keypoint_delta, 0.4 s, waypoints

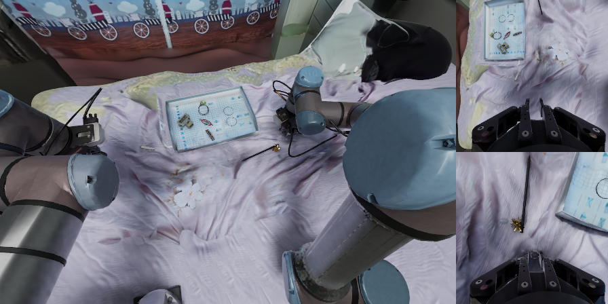R 246 743 437, 2 100 0, -56 1 83, 28. L -357 516 208, -3 99 14, 23 14 -96, 24. Camera 785, 0 91 41, 100 0 0

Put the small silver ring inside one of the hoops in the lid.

R500511500502500496497500504 L500500500499499504501500496
